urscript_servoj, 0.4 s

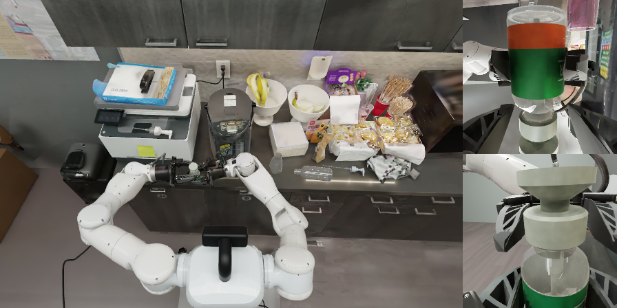R joints -42 -78 43 -67 30 11 65, 438 183 132, -16 97 -17, 99 16 1, 35. L joints 9 -27 17 -74 86 27 74, 444 161 185, 8 -100 2, 100 8 1, 55. Camera -174 -25 1209, 57 2 -82, 2 -100 -1
servoj([-0.7373, -1.3672, 0.7527, -1.1758, 0.5233, 0.1892, 1.1283]) # right
rq_move(154) # right
servoj([0.1558, -0.4799, 0.2884, -1.2855, 1.5036, 0.4668, 1.2984]) # left
rq_move(96) # left

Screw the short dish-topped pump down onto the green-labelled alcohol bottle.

servoj([-0.7774, -1.3394, 0.7644, -1.2627, 0.5234, 0.2337, 1.0386]) # right
rq_move(197) # right
servoj([0.1423, -0.4220, 0.2949, -1.3808, 1.5368, 0.4677, 1.1883]) # left
rq_move(94) # left
